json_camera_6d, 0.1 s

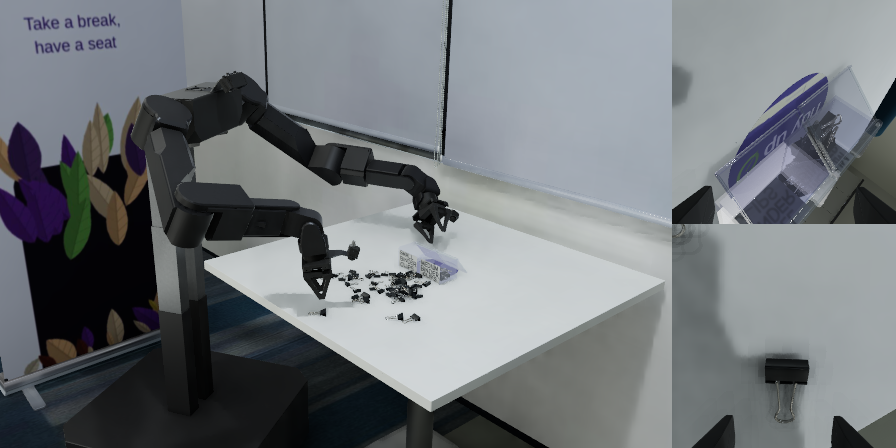R -36 161 1716, 14 93 35, 3 35 -94, 40. L 293 30 2087, 13 81 -57, 50 -56 -67, 60. Camera 802, 0 -94 -34
{"right": {"position": [-0.036, 0.161, 1.716], "rotation": [0.989, -0.144, -0.018, 0.033, 0.346, -0.938], "gripper": 0.040}, "left": {"position": [0.293, 0.030, 2.087], "rotation": [0.858, 0.197, 0.475, 0.497, -0.555, -0.667], "gripper": 0.060}}

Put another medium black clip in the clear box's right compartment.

{"right": {"position": [-0.036, 0.177, 1.720], "rotation": [0.990, -0.137, -0.041, 0.008, 0.337, -0.941], "gripper": 0.041}, "left": {"position": [0.293, 0.030, 2.087], "rotation": [0.858, 0.197, 0.475, 0.497, -0.555, -0.667], "gripper": 0.061}}
